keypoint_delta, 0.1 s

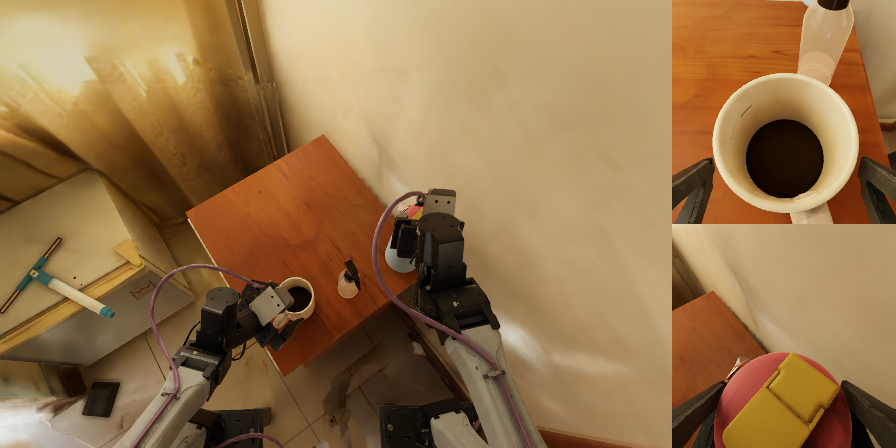R 175 666 299, 7 55 83, 100 0 -8, 68. L -98 841 168, 64 59 50, 62 0 -78, 90. Camera 927, 1 92 39, 100 -2 0

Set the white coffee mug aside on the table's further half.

R500472501538469513457472520 L500500500500500500500500500
